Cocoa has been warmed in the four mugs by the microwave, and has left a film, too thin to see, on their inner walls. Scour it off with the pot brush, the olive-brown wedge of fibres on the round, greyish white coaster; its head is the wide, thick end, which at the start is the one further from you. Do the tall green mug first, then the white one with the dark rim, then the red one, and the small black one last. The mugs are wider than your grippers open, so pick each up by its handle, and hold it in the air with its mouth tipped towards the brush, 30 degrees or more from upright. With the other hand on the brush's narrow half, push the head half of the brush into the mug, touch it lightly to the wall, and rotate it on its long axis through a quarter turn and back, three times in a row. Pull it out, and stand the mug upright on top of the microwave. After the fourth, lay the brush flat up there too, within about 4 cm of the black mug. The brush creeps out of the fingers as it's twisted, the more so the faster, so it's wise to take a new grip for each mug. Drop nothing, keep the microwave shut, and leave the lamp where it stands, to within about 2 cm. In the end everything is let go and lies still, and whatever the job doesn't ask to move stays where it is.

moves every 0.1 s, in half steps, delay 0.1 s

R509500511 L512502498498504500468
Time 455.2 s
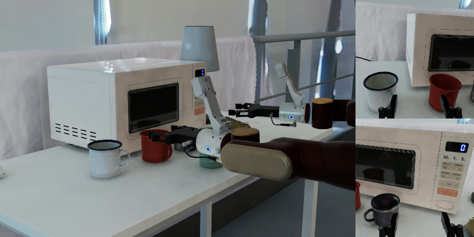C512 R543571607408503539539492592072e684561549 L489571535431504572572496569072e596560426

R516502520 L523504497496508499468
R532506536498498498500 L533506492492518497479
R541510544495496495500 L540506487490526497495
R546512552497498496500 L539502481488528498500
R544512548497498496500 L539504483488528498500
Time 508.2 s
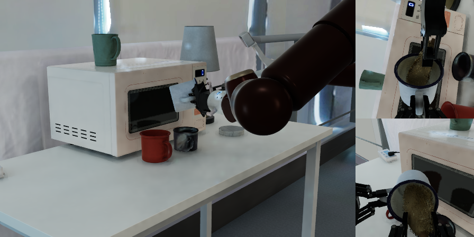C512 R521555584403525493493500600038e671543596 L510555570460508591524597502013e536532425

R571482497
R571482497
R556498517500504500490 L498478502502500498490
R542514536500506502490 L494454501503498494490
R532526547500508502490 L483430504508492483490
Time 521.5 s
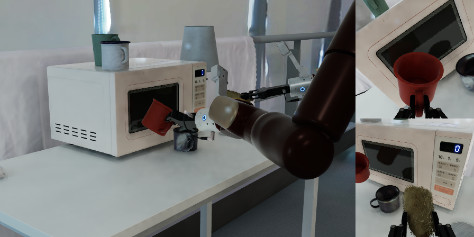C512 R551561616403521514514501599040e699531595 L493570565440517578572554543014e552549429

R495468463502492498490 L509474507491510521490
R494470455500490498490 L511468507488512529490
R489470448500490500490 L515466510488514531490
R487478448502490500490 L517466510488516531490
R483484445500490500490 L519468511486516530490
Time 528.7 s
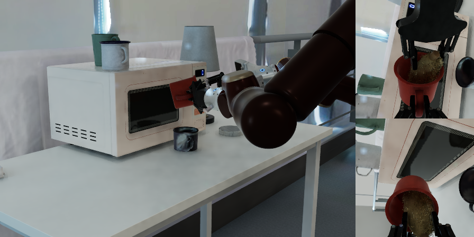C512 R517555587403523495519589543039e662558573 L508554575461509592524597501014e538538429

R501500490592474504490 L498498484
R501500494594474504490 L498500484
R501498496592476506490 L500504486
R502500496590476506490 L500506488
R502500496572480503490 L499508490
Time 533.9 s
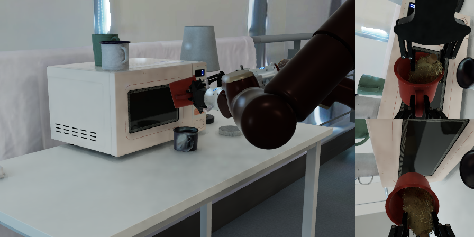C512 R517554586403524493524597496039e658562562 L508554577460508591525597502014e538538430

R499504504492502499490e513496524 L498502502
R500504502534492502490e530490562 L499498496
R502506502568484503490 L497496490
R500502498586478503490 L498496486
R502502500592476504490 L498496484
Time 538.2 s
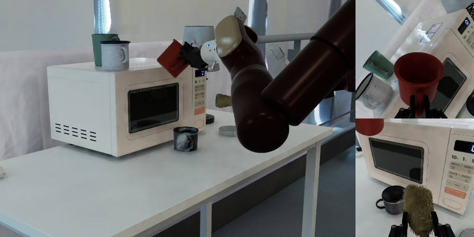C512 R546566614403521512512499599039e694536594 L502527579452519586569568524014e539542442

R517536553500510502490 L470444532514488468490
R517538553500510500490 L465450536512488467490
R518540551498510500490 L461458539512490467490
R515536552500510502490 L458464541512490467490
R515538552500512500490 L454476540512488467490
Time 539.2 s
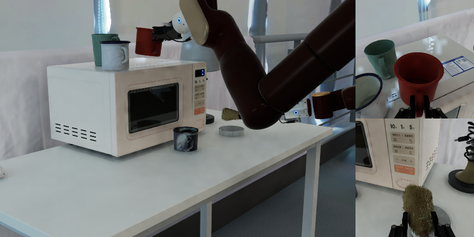C512 R555584642407519531531499595038e691541591 L483516597451532581587512548014e544541481

R503524521500502502490 L481518520506496487490
R506530519 L485520520504496486490e495490509
R502524512500502500490 L486512514503496490490e488488502
R501522506 L489510509
R500520500 L497512508
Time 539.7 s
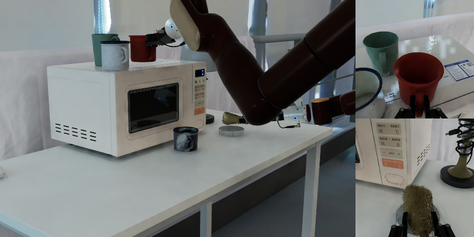C512 R556589647407518534534499594038e688543590 L478520601451535580586500552014e544540484

R500518498 L499512506
R498516498 L499516504
R499512496 L500512502e486496484
R499514494 L502512502e484496482
R497516494 L498508500
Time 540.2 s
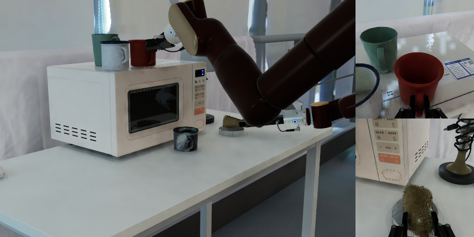C512 R556592649408518534534499594038e686544590 L478524602451535580586500552014e543540482

R497514492 L504504502
R497508492 L502504502
R499506492 L502502502
R499506492 L504502502
R499506492 L504502502
R499506492 L504502502
R499504494 L502502500
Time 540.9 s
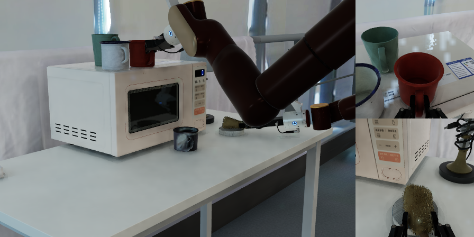C512 R556593648407517534534499594038e686545590 L477524602451534580585500552014e542540481

R501504496 L502502500
R501502496
hold
hold
hold
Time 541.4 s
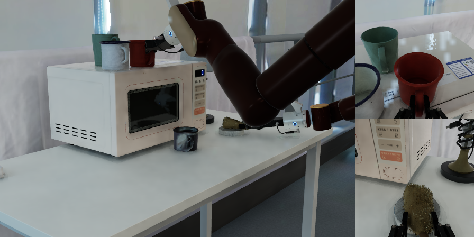C512 R556594648407518533533499594038e686545589 L477524602451534580585501552014e542540481

hold
R500500502500500500528 L502502500500500498527
R500500502500500500528 L502502500500500498527
R500500502500500500524 L500500502502500500521
R500496502500502500507 L498498500502500500505
R500496502
R498496502 L496498498
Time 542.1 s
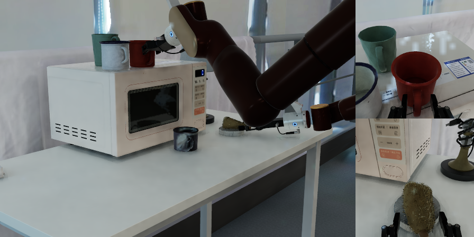C512 R556594647408518533534499594065e686545589 L478525602452534581586500551039e543540481

R499498504 L496498498
R500496502 L506492483
R500498502 L517484466
L529504463
L535526464
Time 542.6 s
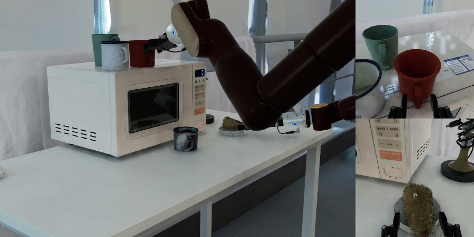C512 R556594648408518534534499594065e686545589 L481523597451534581586500552039e544543477

L538548469500502498500e515532447
L536548470500504500500e509526445
L536552474498506502500
L541554479
L537554477500504500500
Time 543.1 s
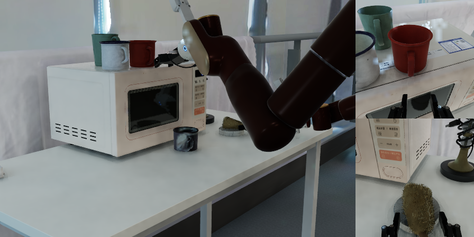C512 R556594648408518534534499594065e686545589 L489535590453534582587500550039e548550466

L539554477500506500500
L535554476
L537554479500504500500
L539556481500506500500
L537558479
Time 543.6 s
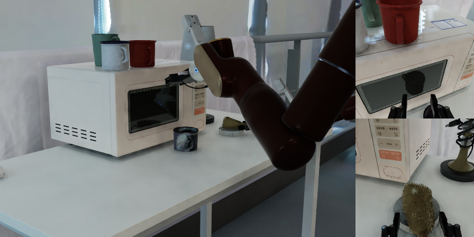C512 R556594648408518534534499594065e686545589 L497548584456534583589500547039e554555455

L537558479500504500500
L537558481500506498500
L537558481498506498500
L535556480
L536558485500506500500
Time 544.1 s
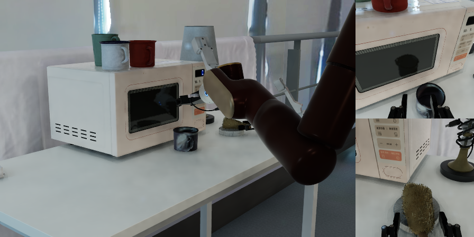C512 R556594648408518534534499594065e686545589 L506562579459534585590500543039e560558444

L534562486500506500500
L528566489
L529562494498504500500
L521542497
L512536502498504500500
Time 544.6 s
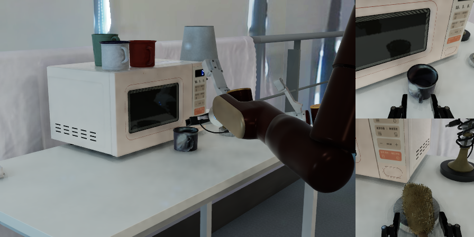C512 R556594648408518534534499594065e686545589 L513577576462534586592500540039e564558438

L509532507
L509532505
L509524505502502498500
L509518505
L505516507
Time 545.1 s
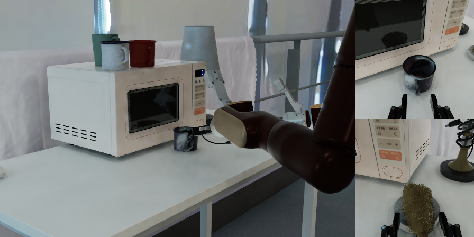C512 R556594648408518534534499594065e686545589 L514583577464534587592500539039e565559438

L503512510
L500510512
L500506512
L502508512500502500500
L501506510
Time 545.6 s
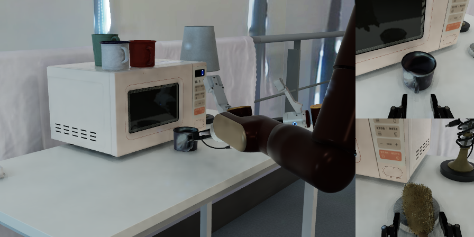C512 R556594648408518534534499594065e686545589 L514587579464535587592500539039e565559439

L499498508
L501496504
L503496504
L503496504
L503496504
L502496502
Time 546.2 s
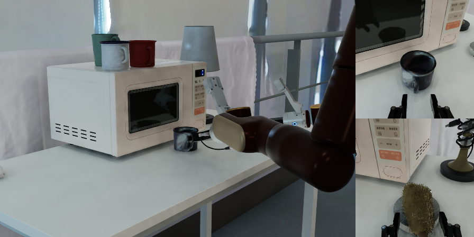C512 R556594648408518534534499594065e686545589 L514588579464535587592500538039e565559440

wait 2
R500498500 L493502511500506502500
R498498500 L485506520500510502500
R498496498498502502500 L477512521500508500500
R498496498 L481512522
R499498496 L485510520500504500500
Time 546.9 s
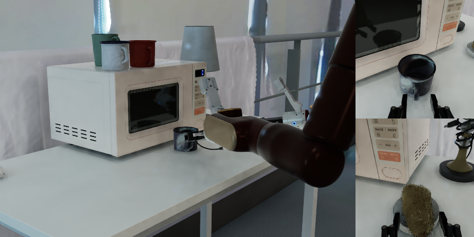C512 R556593648408518534535500594065e686545589 L512589583469534589595500533039e561558443

L492508517
R498500498500502502500 L491508511
L496508514
R498500498 L494506513
R500500500498502500500 L495506509
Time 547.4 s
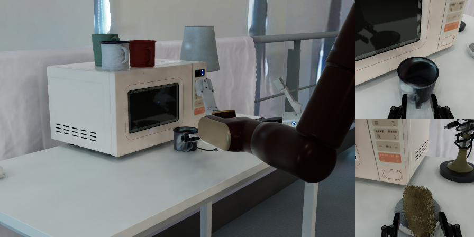C512 R555593648408517535536501593065e686545589 L510590588471534590595500531039e560558448

R498498500 L495504507
R498496500 L497506506
R498496500500502502460 L499504504500500500461
R500498500500502502460 L500502500498500500461
R498498498500502502460 L498502500498500500474
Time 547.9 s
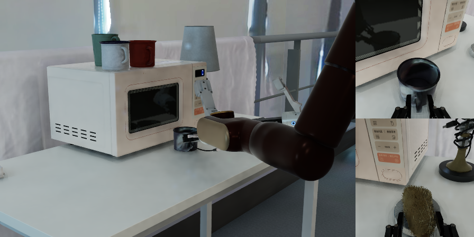C512 R555593648408518536537501593047e686545589 L509591589471534589595500531017e559558450

R498498500500502500460 L498500500500500500492
R498498500500500500460 L498500500500500500492
R500498500500500500460 L500500500500500500492
hold
hold
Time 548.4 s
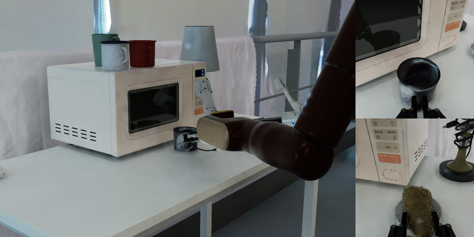C512 R555593647408518536537502593041e686545589 L509591589471534589595500531009e559558450

hold
hold
R500484488 L498480498499500504492
R497466477500498500490 L498460498499502508492
R495450461500492500490 L496452499498504518492
R496448453500490500490 L494458499497504526492
